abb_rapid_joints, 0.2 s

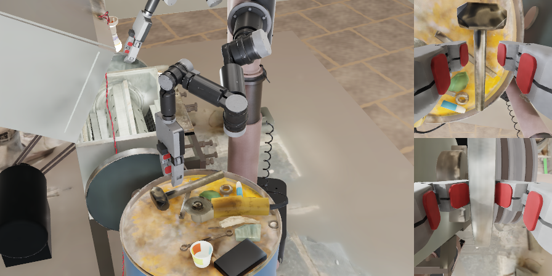R joints -45 77 -148 68 32 -61 -156, 645 -294 66, 45 17 -88, 35 -94 0, 16. L joints -62 -20 61 -126 -76 99 -63, 238 606 99, 0 -1 -100, 58 -82 0, 55. Torso joints 207. Base. Head 14 58. Camera -64 1996 1378, 10 -79 -61, -99 -12 0
T_ROB_R: MoveAbsJ [-45.0,76.9,-148.2,67.8,31.5,-61.5,-155.9], vmax, fine, tool0;
T_ROB_R: g_MoveTo 15.6;
T_ROB_L: MoveAbsJ [-61.8,-19.7,61.2,-126.2,-75.9,99.2,-63.0], vmax, fine, tool0;
T_ROB_L: g_MoveTo 55.0;
Set_torso [206.7];
Set_base [0.0,0.0,0.0];
Set_head [14.1,58.0];

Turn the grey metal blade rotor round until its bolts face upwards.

T_ROB_R: MoveAbsJ [-44.3,77.6,-148.2,66.5,31.8,-61.1,-156.5], vmax, fine, tool0;
T_ROB_R: g_MoveTo 14.8;
T_ROB_L: g_MoveTo 54.8;
Set_head [14.0,58.1];
